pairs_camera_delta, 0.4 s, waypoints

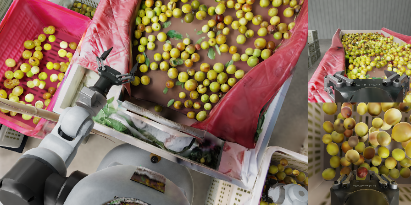R 452 361 1232, 0 17 98, -27 95 -17, 29. L -97 -169 1006, 47 -79 40, 87 48 -9, 102. Camera 1160, 0 -18 -98

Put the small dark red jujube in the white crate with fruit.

R: position x=+0 y=+1 z=+13 grip=-11
